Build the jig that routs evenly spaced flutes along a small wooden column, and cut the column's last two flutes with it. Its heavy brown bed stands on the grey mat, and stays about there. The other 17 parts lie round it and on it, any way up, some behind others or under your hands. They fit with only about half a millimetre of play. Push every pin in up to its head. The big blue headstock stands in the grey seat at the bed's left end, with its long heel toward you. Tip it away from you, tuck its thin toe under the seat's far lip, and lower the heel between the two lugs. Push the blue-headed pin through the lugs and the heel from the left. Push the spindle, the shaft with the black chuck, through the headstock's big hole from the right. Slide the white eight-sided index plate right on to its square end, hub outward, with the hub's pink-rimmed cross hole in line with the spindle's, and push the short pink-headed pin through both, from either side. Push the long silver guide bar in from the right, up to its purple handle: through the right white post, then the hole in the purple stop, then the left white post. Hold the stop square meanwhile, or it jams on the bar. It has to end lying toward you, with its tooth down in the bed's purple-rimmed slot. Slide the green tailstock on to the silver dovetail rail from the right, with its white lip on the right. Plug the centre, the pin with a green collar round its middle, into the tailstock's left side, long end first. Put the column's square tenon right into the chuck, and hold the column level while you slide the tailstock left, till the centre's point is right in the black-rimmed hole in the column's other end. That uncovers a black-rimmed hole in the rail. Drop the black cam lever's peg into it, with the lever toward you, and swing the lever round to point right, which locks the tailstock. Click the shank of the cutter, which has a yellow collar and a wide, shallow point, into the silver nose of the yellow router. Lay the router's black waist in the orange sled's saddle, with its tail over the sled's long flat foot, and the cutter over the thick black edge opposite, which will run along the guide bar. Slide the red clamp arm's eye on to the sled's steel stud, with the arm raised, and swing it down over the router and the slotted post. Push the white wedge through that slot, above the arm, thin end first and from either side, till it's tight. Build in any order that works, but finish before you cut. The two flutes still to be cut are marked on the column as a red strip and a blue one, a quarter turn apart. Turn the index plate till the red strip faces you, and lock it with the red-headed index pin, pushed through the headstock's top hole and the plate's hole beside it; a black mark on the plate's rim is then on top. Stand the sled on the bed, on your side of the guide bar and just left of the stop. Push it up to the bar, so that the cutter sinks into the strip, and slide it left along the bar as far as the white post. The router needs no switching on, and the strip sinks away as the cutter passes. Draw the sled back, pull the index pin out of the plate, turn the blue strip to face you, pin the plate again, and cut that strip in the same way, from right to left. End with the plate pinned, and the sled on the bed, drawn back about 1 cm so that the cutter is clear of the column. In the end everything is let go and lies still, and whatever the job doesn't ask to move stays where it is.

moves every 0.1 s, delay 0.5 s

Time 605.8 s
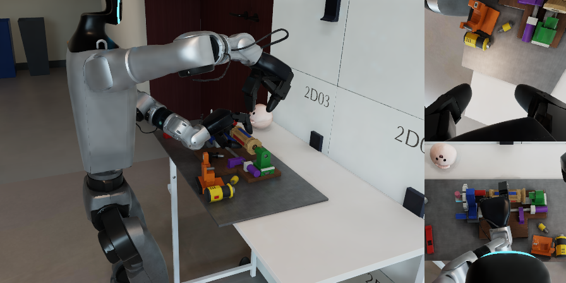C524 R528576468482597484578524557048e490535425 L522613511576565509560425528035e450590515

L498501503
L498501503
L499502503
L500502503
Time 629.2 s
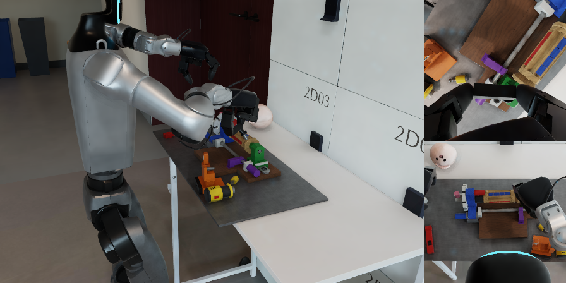C524 R515597493501599515552486584046e490567427 L490582554516599501598484512050e421546555

R504494500
R503495500
R502497500
R501498500
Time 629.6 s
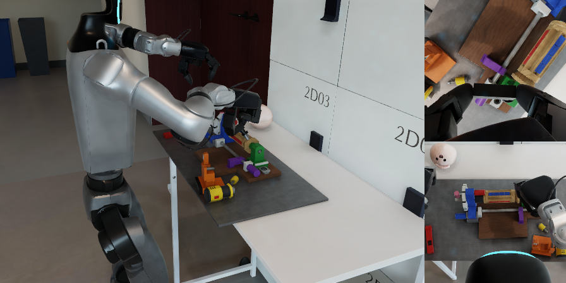C524 R515597493499599517553486584046e490567427 L490582554516599501598484512050e421546555

hold
hold
hold
R506500497504502507490
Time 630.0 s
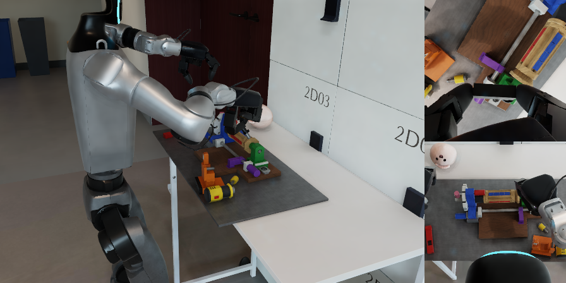C524 R516596493500598518554485583046e490567427 L490582554516599501598484512050e421546555

R512500493507505514490
R517503490510508519490
R518505490511508520490
R518508490511508520490
R518511490511508520490
R518515490512508520490
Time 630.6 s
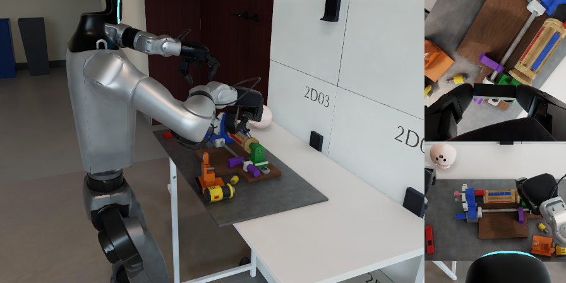C524 R518596492495597522557485581046e489567426 L490582554516599501598484512050e421546555

R516519490511508520490
R510514493508505514490
R509513494507504512490
R507512494506503511490
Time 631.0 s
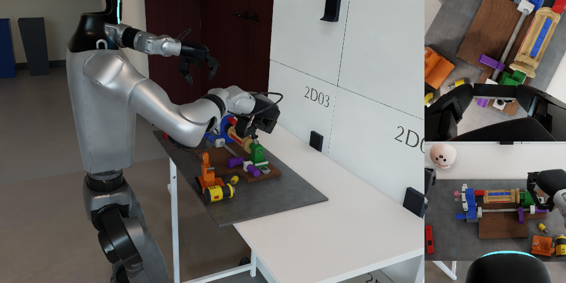C524 R525598488476591535567490573046e488569424 L490582554516599501598484512050e421546555

R507514495506504512490
R505511495505503509490
R502510498503502506490
R500509500502501504490
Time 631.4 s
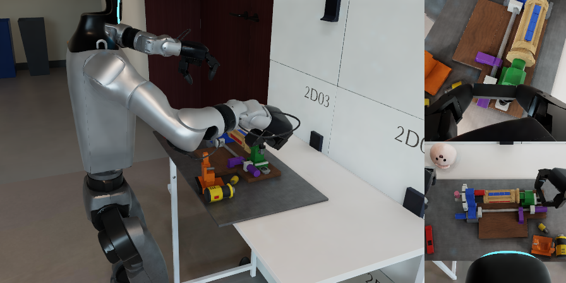C524 R529603485464581546574495567046e487571426 L490582554516599501598484512050e421546555

R498510503501500503490
R498510503
R498510502501500502490
R498509502
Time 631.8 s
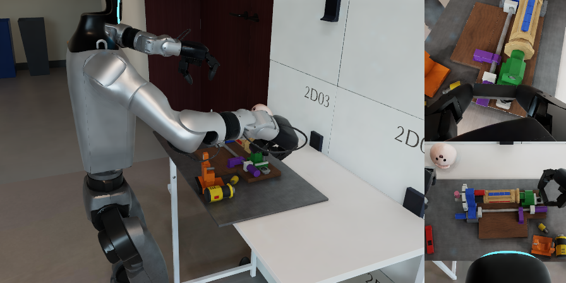C524 R532607483458574552577499564046e487573428 L490582554516599501598484512050e421546555

R497507501
R497505500
R497504500
R497504500
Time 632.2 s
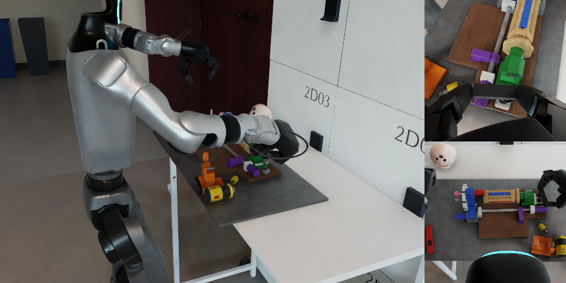C524 R532610484457573554578499563046e487574429 L490582554516599501598484512050e421546555

R497504500
R497503501
R498502501
hold
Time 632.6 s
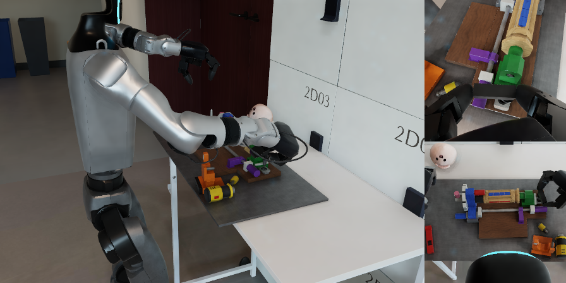C524 R532610485457572555578499562046e487574430 L490582554516599501598484512050e421546555

hold
hold
hold
R500502499504501498490
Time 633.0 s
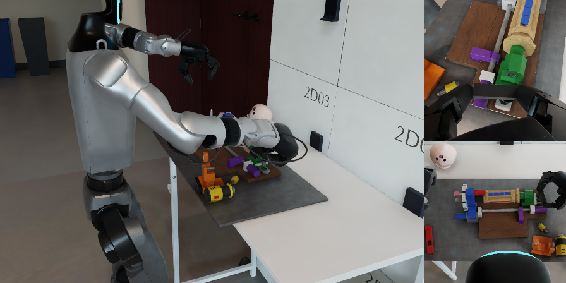C524 R532611485457572554578500563046e487574430 L490582554516599501598484512050e421546555

R501505499507502495490
R502504499507502495490
R503500501504501496490
R503499500
R502500500
R502500499
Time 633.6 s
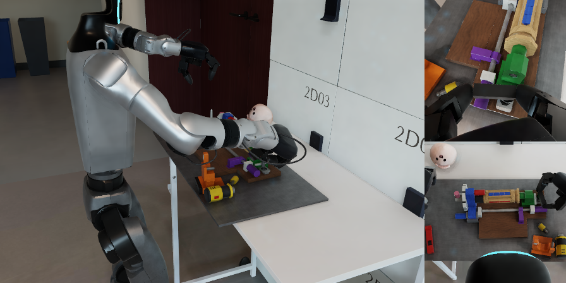C524 R531613484457572555578498563046e487575430 L490582554516599501598484512050e421546555

R502499498
R500499499
R499499500
R500499501
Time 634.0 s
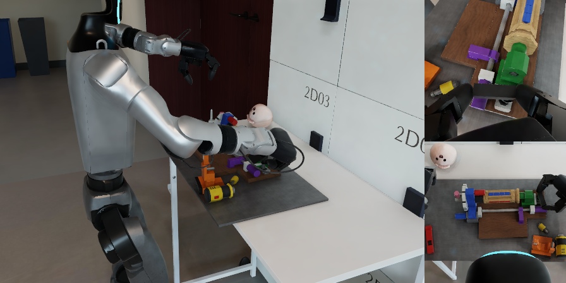C524 R531613484460571559578493562046e486576429 L490582554516599501598484512050e421546555

R500499502
R501500502
R502500502
R502500501
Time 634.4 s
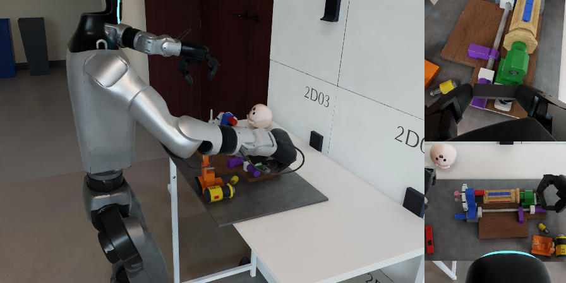C524 R531614484460570559579493561046e486577429 L490582554516599501598484512050e421546555

R501501500
R500501499
R500501498
R499501499
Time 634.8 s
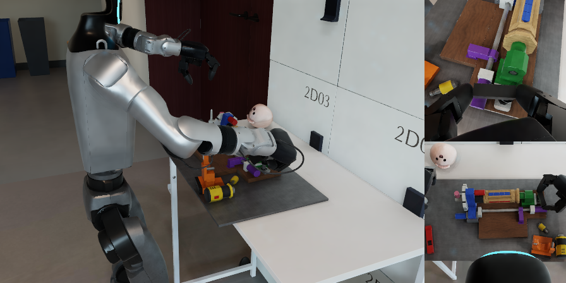C524 R532614484461571559579493561046e486577429 L490582554516599501598484512050e421546555

R499501500
R499502501
R499502502
R500502502
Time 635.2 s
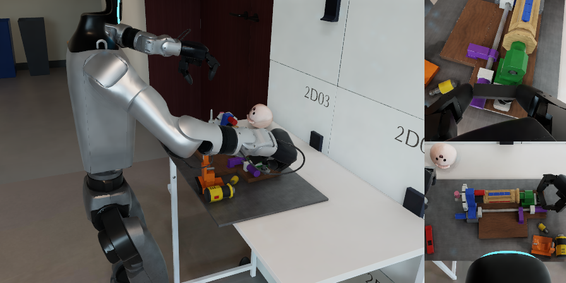C524 R532614484460570559578492562046e486577430 L490582554516599501598484512050e421546555

R501502502
R501503501
R501503499
R500503499
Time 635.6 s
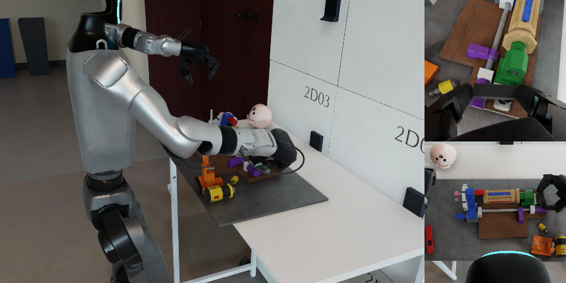C524 R532614484461570559578492562046e486577430 L490582554516599501598484512050e421546555

R499503498
R499504500
R500506501
R500504501
R500502501
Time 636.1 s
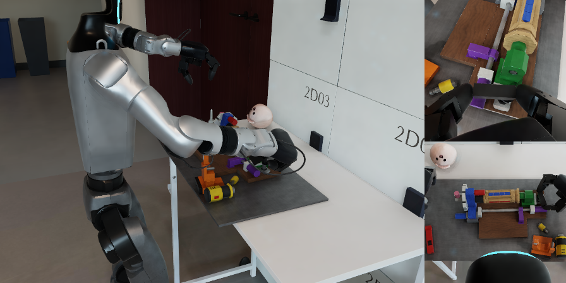C524 R532614484460570559578492562046e486577430 L490582554516599501598484512050e421546555

hold
hold
hold
R500500500501500500490
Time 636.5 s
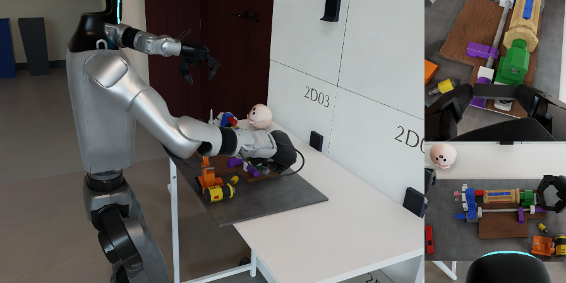C524 R532615484461570559579493561046e486577430 L490582554516599501598484512050e421546555

R501501500503500500490
R500502500502500498490
R500502500500500497490
R500501501498500498490
R500501501496500499490
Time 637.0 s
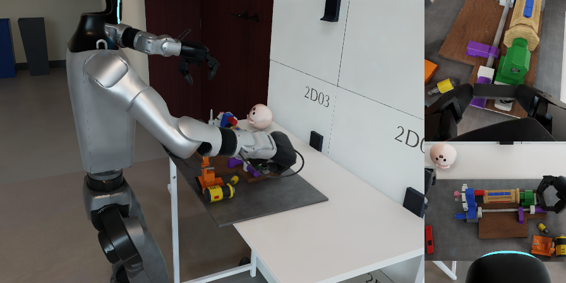C524 R532616484461570559579493561046e486577430 L490582554516599501598484512050e421546555

R501502501497500502490
R502502501498500504490
R501503500501500502490
R500503499502500500490
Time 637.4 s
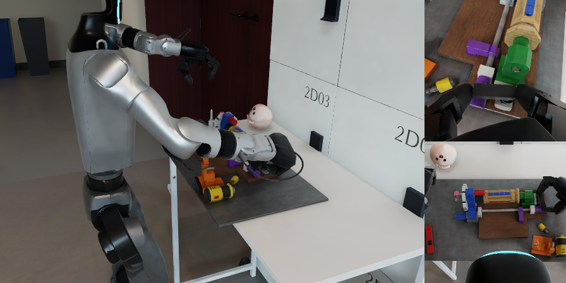C524 R531616484461570560578491561046e485578431 L490582554516599501598484512050e421546555

hold
hold
hold
hold
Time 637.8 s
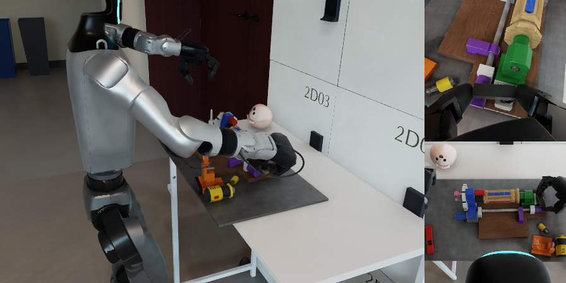C524 R532617484459571557578495562046e486577432 L490582554516599501598484512050e421546555

R500501500501501500530
R500500500501501500530
R500500500501501500527
R500500500500500500517
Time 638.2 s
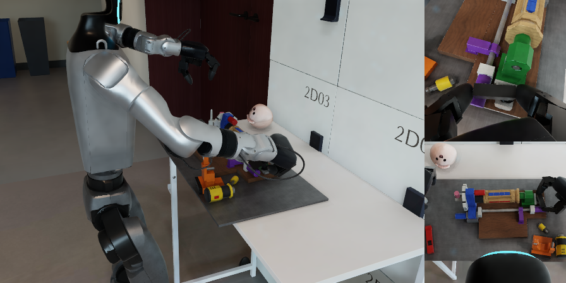C524 R532617484460571558578493563046e486578432 L490582554516599501598484512050e421546555

R500499500500500500512
R500499500500500500509
R500499500500500500507
R501499500500500500506
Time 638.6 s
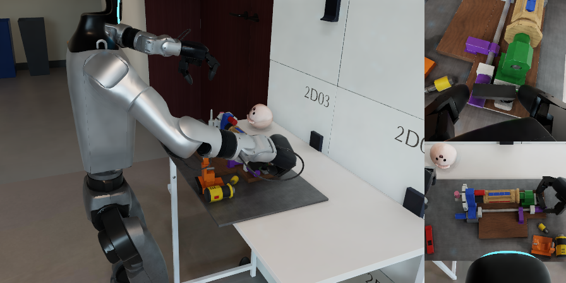C524 R532618484461571558578492562057e486578432 L490582554516599501598484512050e421546555

R501499499500500500506
R501500499500500500506
R505491493500500500506
R510482486500501500505
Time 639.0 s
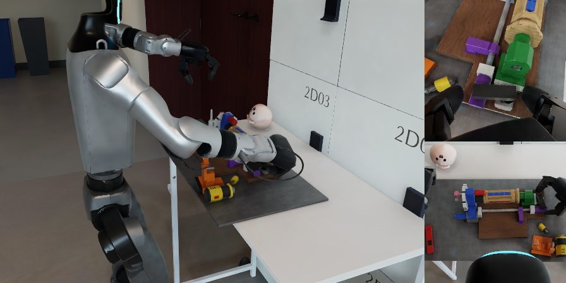C524 R532618484461571559578492562065e486578432 L490582554516599501598484512050e421546555

R506479488497504496496
R499481494495508493500
R491484501492511489486
R489486503490514487487
R488486503488515486478
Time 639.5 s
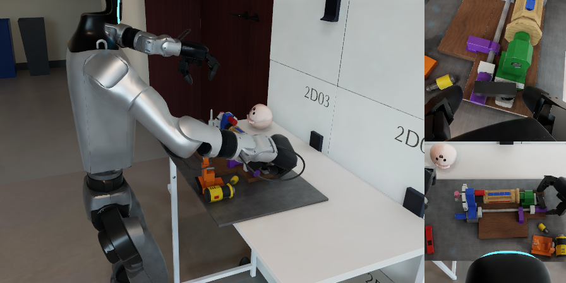C524 R533616481461571558579493561066e485577430 L490582554516599501598484512050e421546555

R489487501487515486484
R488489500487515486478
R489490498487516485484
R488489499487516485478
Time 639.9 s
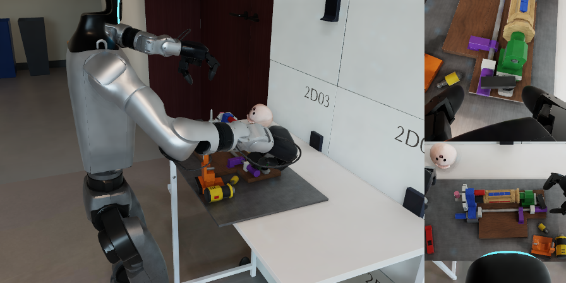C524 R532611480472577557584491554061e484575424 L490582554516599501598484512050e421546555

R489488498487516484484
R489488498487517484480
R489489497487517485487
R493499498488515487484
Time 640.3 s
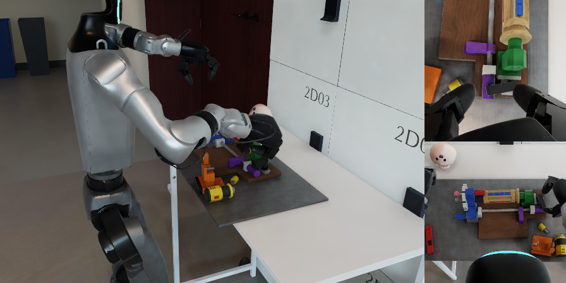C524 R528606481493587549590484541038e483576424 L490582554516599501598484512050e421546555

R501503498490513484490
R505508502493508487500
R507512501496503492500
R507512502498501496500
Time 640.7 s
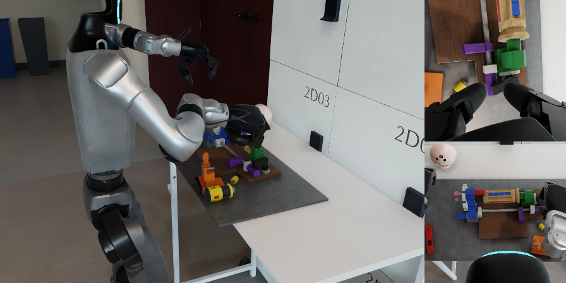C524 R523603482513592536593476528015e484579431 L490582554516599501598484512050e421546555

R506509503499500497500
R504509504e484511507
R502509503e483511506
R504505503499500497500
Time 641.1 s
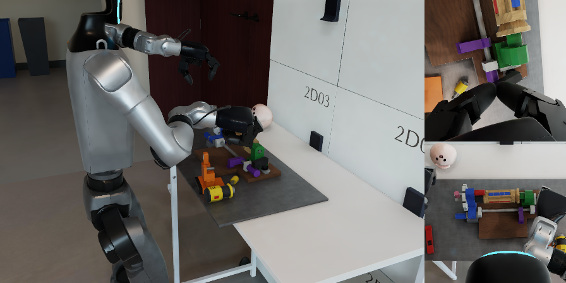C524 R522606483527593525593468519000e478587440 L490582554516599501598484512050e421546555

R505503502499500496500
R502505503499499497500
R500505503
R498503503
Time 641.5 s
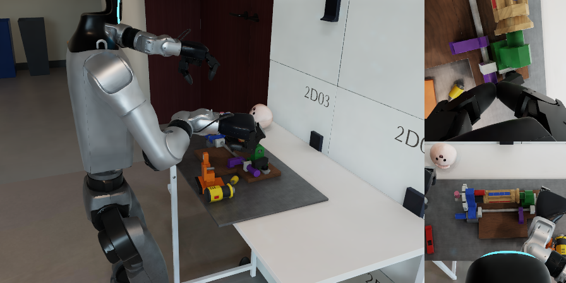C524 R524611484527593524593468518000e473591442 L490582554516599501598484512050e421546555

R498501503
R497500503
R497500503
R497500503
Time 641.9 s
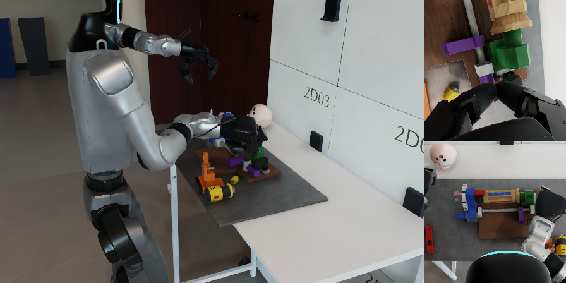C524 R526612484530593523592466517000e471592443 L490582554516599501598484512050e421546555

R498500502
R499499501
R499499501
hold
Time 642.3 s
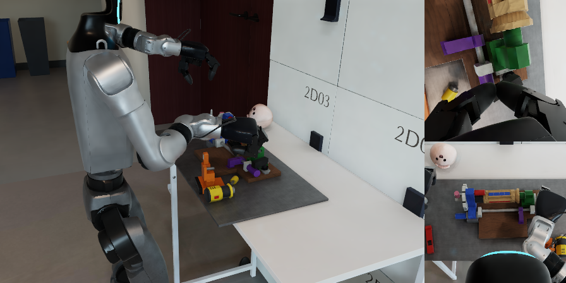C524 R526612484529593523592466518000e471592443 L490582554516599501598484512050e421546555

hold
hold
hold
R500508499
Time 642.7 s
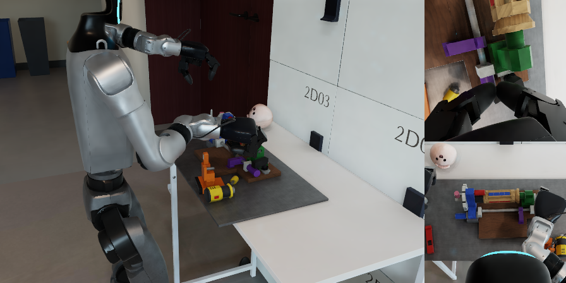C524 R525612484530593523592466518000e470592443 L490582554516599501598484512050e421546555

R500516498
R502517494
R505513490
R507506488
R508504487
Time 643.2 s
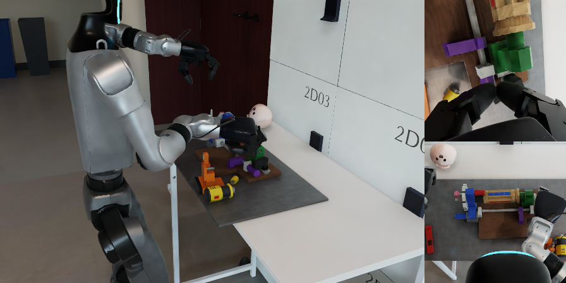C524 R525612484531592523592465519000e470593443 L490582554516599501598484512050e421546555

R510502487
R511501488
R512501490
R511501492
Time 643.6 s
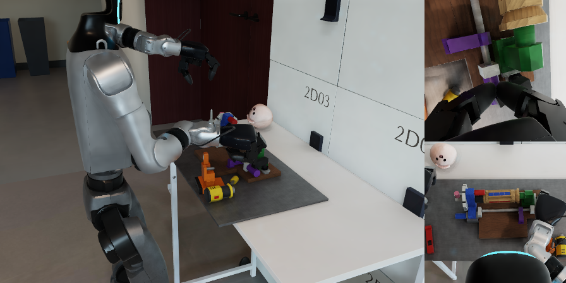C524 R526617483531592523591465519000e468594442 L490582554516599501598484512050e421546555

R510502493
R507501495
R507501496
R508500496
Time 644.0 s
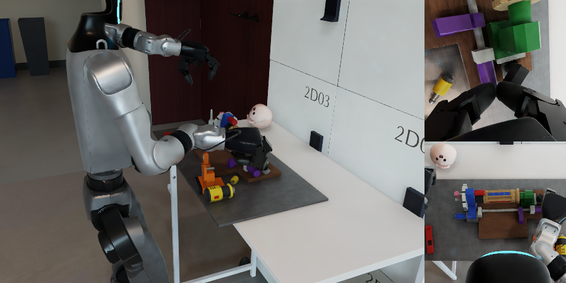C524 R529617479531592523591465520000e469593440 L490582554516599501598484512050e421546555

R510500495
R509500495
R506501496
R504501497
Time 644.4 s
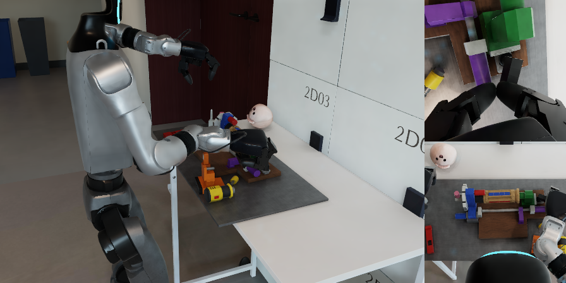C524 R531617477530592523592465520000e470593439 L490582554516599501598484512050e421546555

R503500498
R502500498
R502500498
R502500498
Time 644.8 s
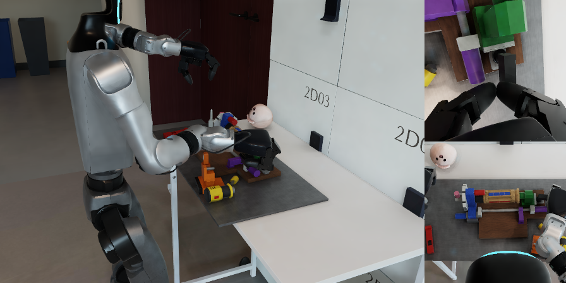C524 R533617476530592523592465520000e471592439 L490582554516599501598484512050e421546555

R501500498
hold
hold
hold
hold
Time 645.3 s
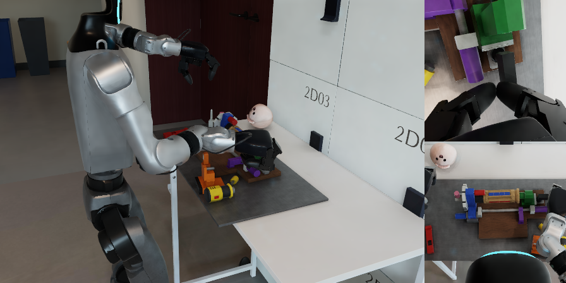C524 R534617476530592523592465519000e471592439 L490582554516599501598484512050e421546555

R497489499
R494478498500498500500
R490478499499491501514
R486484501499484503511
R484492502499479506520
R483496504499477507517
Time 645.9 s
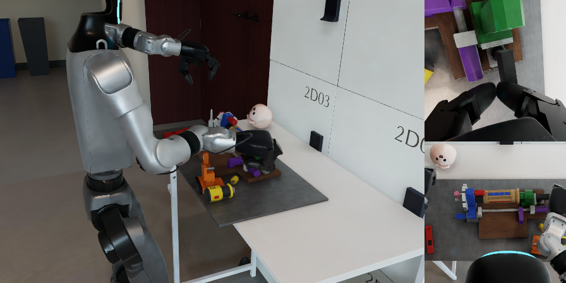C524 R534617476529593523592466519000e471592438 L490582554516599501598484512051e421546555

R484497504499477508525
R485496502499478508521
R485496502499478508527
R484496502500477508522
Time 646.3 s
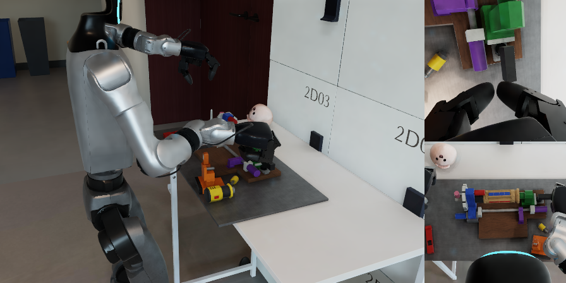C524 R531611474523594525590470532005e473589431 L490582554516599501598484512051e421546555

R485496501500477508527
R485496500500478508522
R486496500500478508528
R487496499500479508522
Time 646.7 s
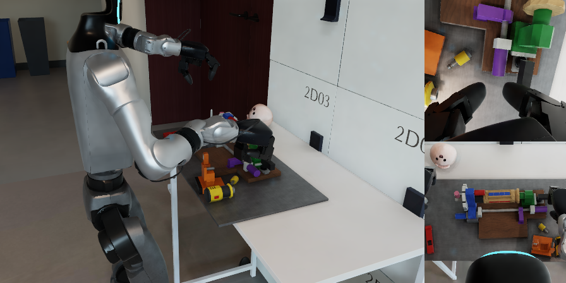C524 R526611475509596526582478553020e473586423 L490582554516599501598484512051e421546555

R487495498500479508528
R487495498500479508522
R487495498499478508528
R487495499499478508522
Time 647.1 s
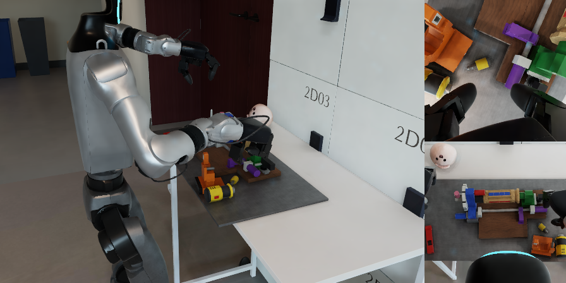C524 R519610475491597524564487576043e474580417 L490582554516599501598484512051e421546555

R486497498499479508527
R485498497499479509522
R486497497499479509517e512489505
R486496497499479509512e513490508
